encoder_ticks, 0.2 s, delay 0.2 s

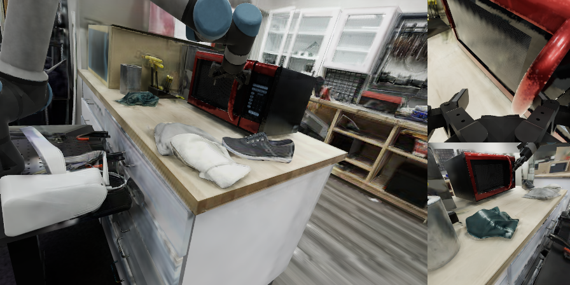R joints -212 -73 93 -116 -42 -81, 683 -51 186, 45 59 -67, 79 -61 0, 85. Camera 130 -659 267, 62 69 -37, 78 -60 19
-362,1216,3110,725,1565,1122,85

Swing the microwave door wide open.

-371,1146,3210,644,1558,1184,85
